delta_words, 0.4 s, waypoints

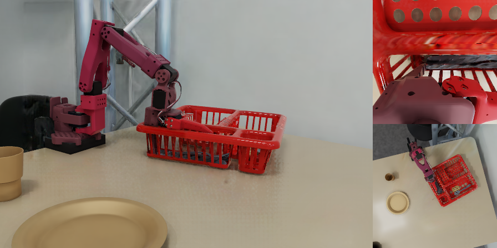R -38 205 625, -7 100 1, 93 7 -35, 115. Camera 219, 1 22 97, 100 -4 0

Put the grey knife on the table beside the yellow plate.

R right 5 up 1 near 2 tipnear 2 ccw 1 tipright 5 open 1
